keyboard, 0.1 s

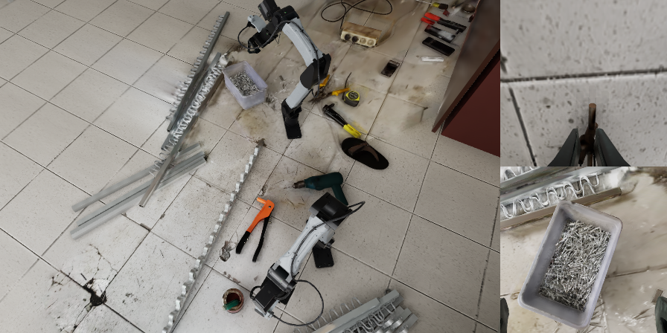R 30 964 1251, -45 82 35, 62 1 78, 97. L 91 1247 248, 0 100 0, -84 0 54, 12. Camera 1282, 0 85 53, 100 0 0

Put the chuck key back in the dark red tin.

L> a2 r14 k2 e1 j2 x6
